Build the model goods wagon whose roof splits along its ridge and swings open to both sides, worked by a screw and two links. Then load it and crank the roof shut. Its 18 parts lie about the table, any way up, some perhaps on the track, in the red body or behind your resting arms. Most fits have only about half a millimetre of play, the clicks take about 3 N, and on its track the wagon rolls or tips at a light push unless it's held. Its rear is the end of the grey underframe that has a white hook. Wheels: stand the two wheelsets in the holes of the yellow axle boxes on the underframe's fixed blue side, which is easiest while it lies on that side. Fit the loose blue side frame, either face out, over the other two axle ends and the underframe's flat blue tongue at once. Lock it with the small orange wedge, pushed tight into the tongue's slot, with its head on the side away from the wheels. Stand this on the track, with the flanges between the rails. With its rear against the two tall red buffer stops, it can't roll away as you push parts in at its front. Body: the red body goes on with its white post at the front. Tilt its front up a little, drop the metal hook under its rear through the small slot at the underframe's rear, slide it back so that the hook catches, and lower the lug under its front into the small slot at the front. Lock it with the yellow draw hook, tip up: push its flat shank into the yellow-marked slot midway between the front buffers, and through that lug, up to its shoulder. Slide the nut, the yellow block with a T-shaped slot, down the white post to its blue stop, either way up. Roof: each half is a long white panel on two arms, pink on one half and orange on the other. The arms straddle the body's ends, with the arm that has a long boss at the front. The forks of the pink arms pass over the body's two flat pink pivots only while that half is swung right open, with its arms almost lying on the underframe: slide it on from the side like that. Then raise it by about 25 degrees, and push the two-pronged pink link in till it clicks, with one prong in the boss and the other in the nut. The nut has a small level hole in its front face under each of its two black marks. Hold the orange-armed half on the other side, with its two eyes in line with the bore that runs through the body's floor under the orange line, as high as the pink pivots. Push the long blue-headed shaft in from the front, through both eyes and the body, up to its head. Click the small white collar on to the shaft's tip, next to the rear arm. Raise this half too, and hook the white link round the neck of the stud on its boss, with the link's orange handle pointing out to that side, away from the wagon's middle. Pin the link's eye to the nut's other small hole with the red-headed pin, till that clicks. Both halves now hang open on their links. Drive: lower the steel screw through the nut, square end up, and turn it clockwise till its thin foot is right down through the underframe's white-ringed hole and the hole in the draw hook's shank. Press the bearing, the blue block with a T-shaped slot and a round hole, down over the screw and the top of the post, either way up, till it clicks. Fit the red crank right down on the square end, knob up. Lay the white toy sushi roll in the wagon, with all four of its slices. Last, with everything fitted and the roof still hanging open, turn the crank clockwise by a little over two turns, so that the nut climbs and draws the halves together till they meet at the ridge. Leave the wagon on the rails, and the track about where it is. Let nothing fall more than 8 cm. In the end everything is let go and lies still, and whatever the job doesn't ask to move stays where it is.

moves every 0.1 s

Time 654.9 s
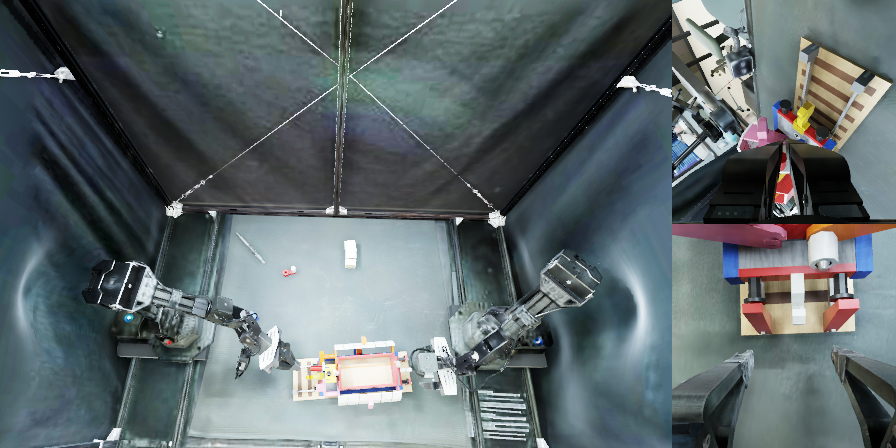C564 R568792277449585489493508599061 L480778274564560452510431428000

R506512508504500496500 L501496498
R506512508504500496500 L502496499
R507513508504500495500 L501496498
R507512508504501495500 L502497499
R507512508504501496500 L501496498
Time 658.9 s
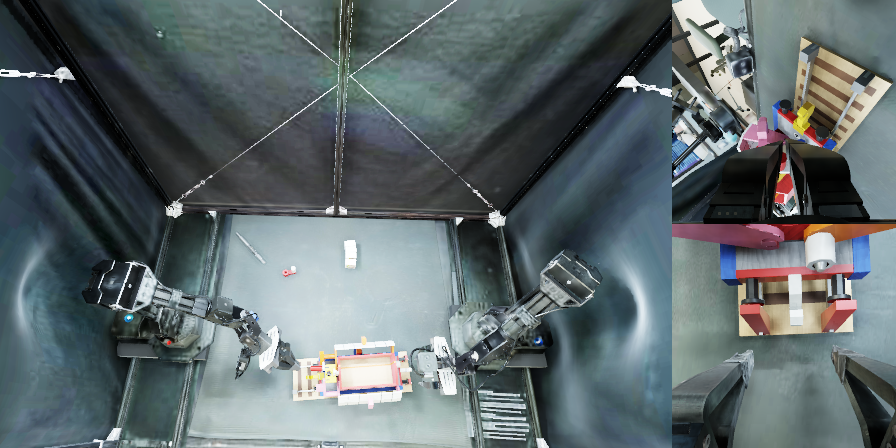C564 R568792278449585490493508599061 L480778274564560452510431428000

R507512507504500496500 L501497499
R507512506504500496500 L501496498
R507512506504500496500 L501497498
R507512507504500495500 L502497499
R507512507504500495500 L502496499
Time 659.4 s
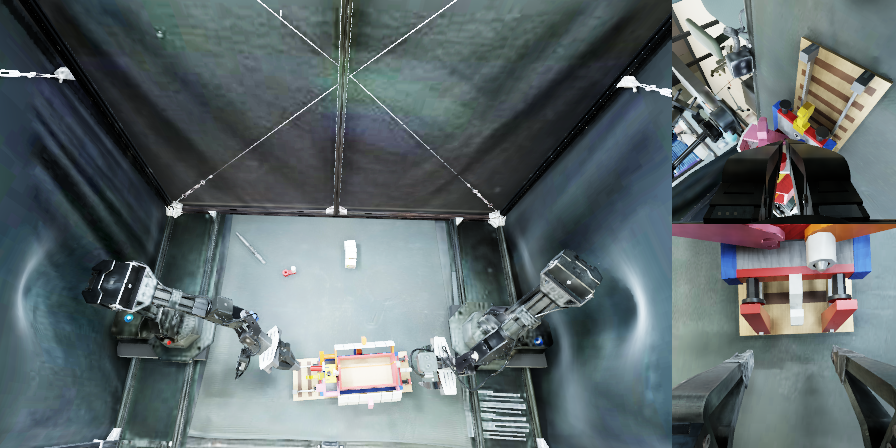C564 R568792278449585490493508599061 L480778274564560452510431428000

R507512507504500496500 L501496498
R506511506503501496500 L501496498
R507511506504500496500 L502496499
R507512507504500496500 L502497499
R507512506504500496500 L502496499
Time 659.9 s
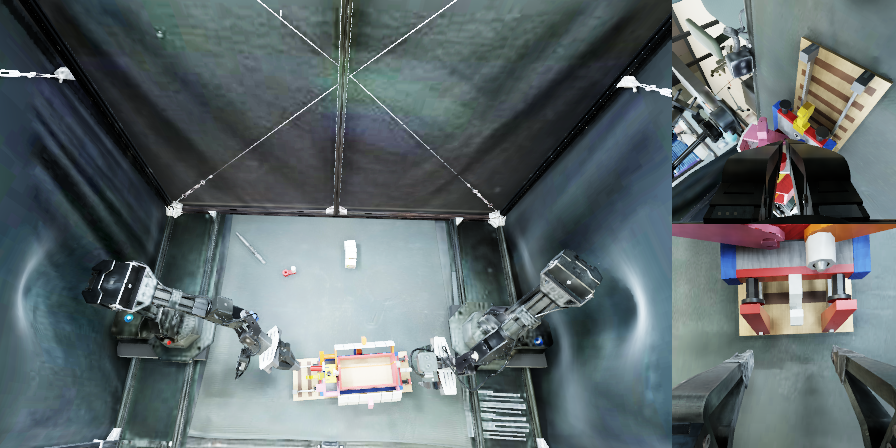C564 R568792278449585490493508599061 L480778274564560452510431428000

R505514508504500495500 L502494498500500498500
R503518511505500494500 L504490496500500497500
R500517509504501495500 L503490495500501497500
R498513507504501496500 L502493495
R497510504503500497500 L502494496499500498500
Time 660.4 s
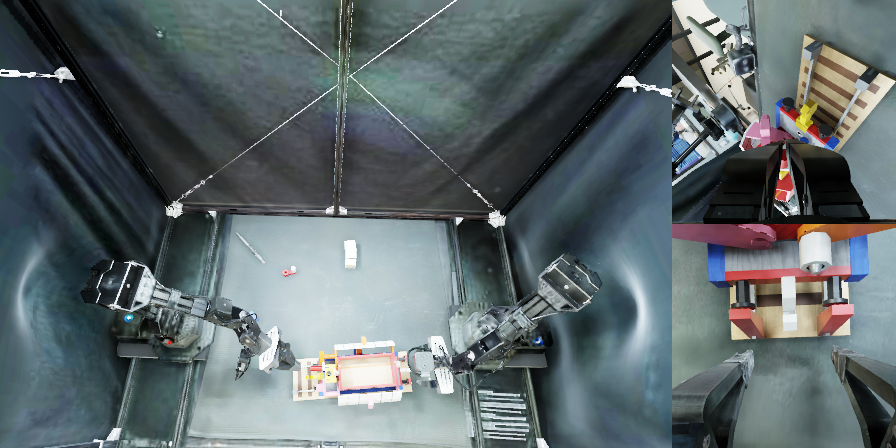C564 R566794279450586491493506600061 L480777274565559452510431428000

R496509502502500497500 L503494496
R499509503502501497500 L502495495
R502509504502501497500 L501496496
R505510505503500497500 L500499498500501500500
R505510505503500496500 L499502498501501501500
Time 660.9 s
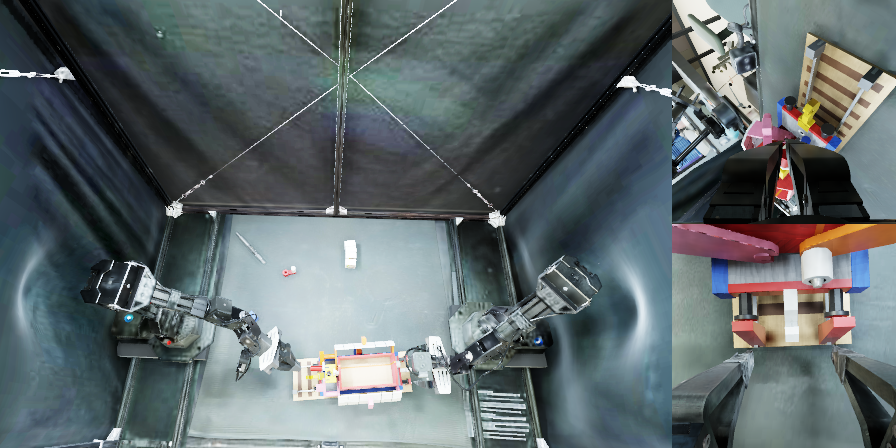C564 R565793279449586490493507600061 L480776273565559452510431429000

R506510505503500496500 L499502498
R506510505503500496500
R506510505503500496500 L500499497
R506510505503500496500 L500500497
R506510505503500496500 L500499497
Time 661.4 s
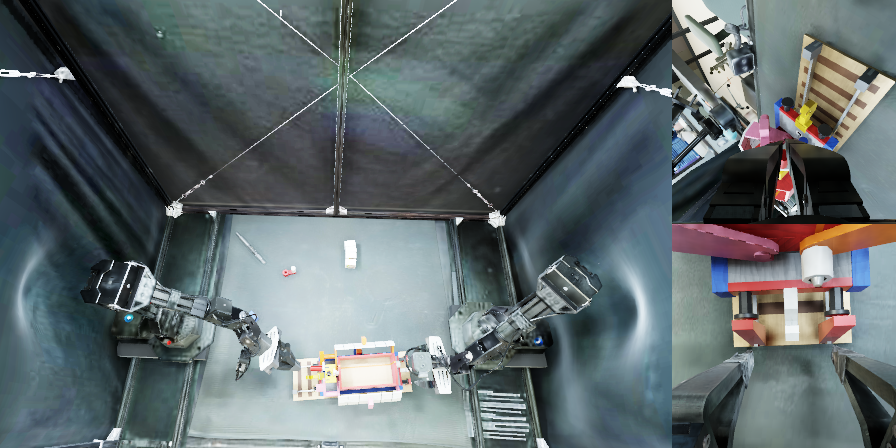C564 R565793279449586490493507599061 L480777274565559453510431428000

R505510505503500496500 L500499497
R505510505503500496500 L500499497
R505510505503500497500 L500500498
R505510505503501497500 L500499497
R505510505503500497500 L500499497
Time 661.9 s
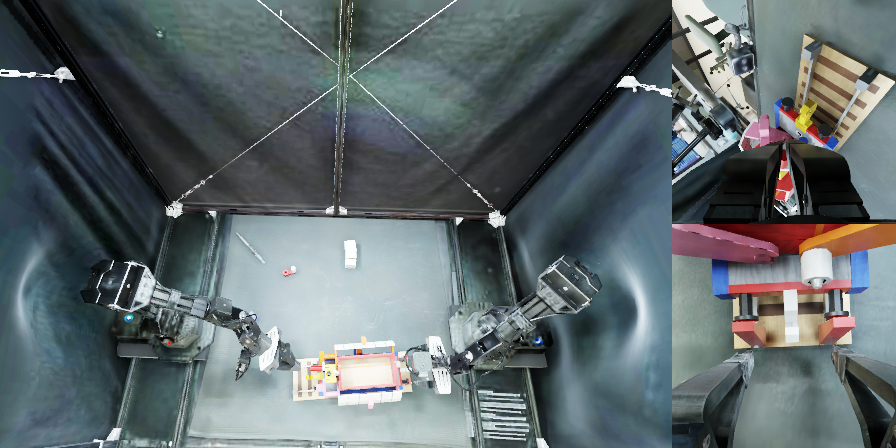C564 R564793279449585490493507599061 L480777274565559453510431428000

R506510505503500496500 L500499497
R507511505503500496500 L500499497
R507511505503500496500 L500498497
R506511505503500496500 L500499497
R507511506504500495500 L500499498
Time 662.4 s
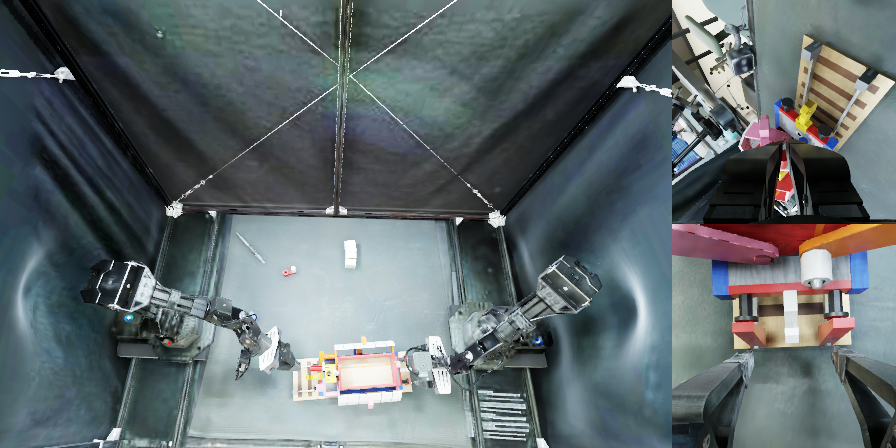C564 R564793279449585490493507600061 L480777273565560453510431428000

R506511505503500496500 L500498497
R506510505503500496500 L500498497
R506510505503500496500 L500498498
R504511505503501496500 L500498497
R501511504503500496500 L500498497
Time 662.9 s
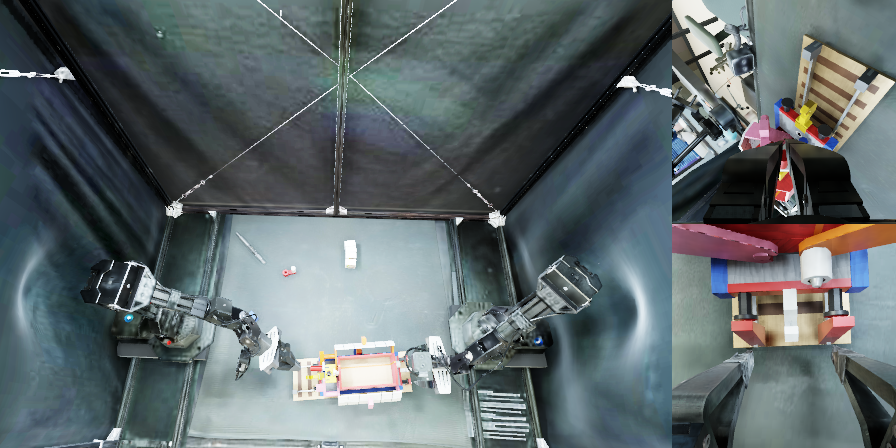C564 R564793279449586490493507600061 L480777273565560453510431428000

R499511504503500496500 L500499497
R498511504503500496500 L500499497
R498510504503500496500 L500498497
R499510504503500497500 L501499498
R498510504503501497500 L501498498
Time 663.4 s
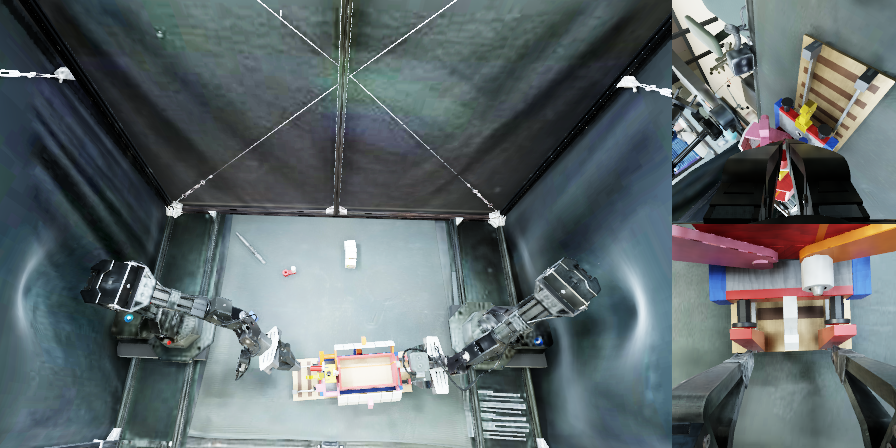C564 R563794279450586491493506600061 L480777273565560453510431428000

R497510504502501497500 L500500497
R496509504502500497500 L500498497
R495508504502500497500 L500498497
R495508503503500497500 L500499497
R495508503503500497500 L501499498
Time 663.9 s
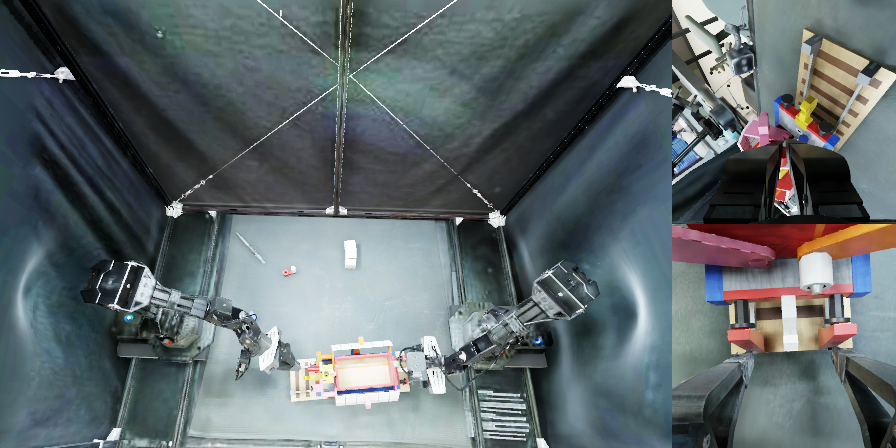C564 R561795279450586491494507600061 L480777273565560453510431428000

R496508502503500497500 L500499497
R496509503502500497500 L500498497
R495508503502500498500 L500499497
R496509503502500498500 L500499497
R496508502502500498500 L500499497
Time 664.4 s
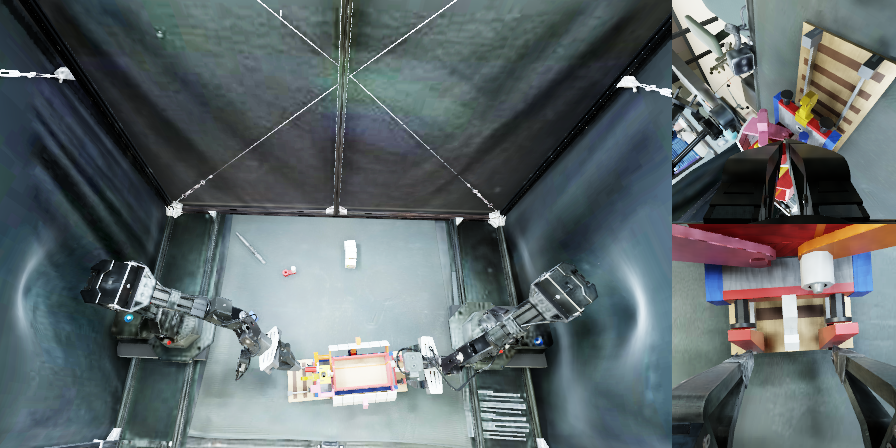C564 R559795279450586491494506600061 L480777274565560453510431428000

R498508503502500497500 L500498497
R500507503502500497500 L500499497
R502507504502500497500 L501499498
R502507504502500497500 L501498498
R502508504503500497500 L500498498
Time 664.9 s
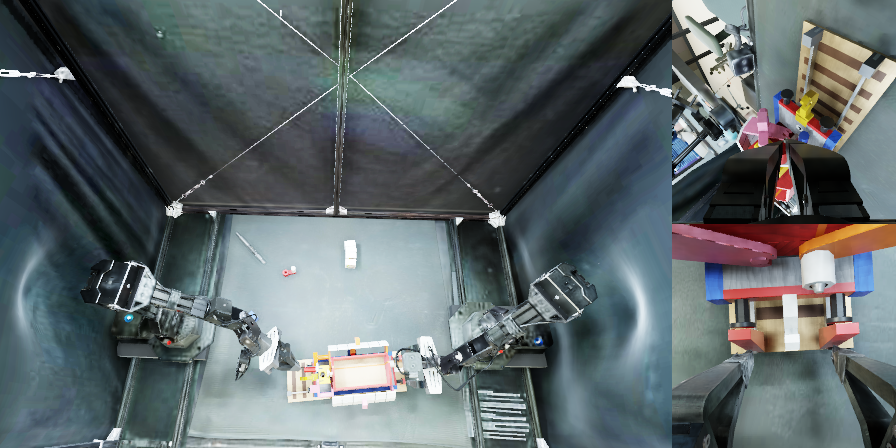C564 R559795279450586491493506600061 L480777273565560453510431428000

R502508504502500497500 L501499498
R503508503502500497500 L501499498
R502508503502500497500 L501498498
R502507504502500497500 L501498498
R503508504502500497500 L501498498
R502507503502501498500 L500499498
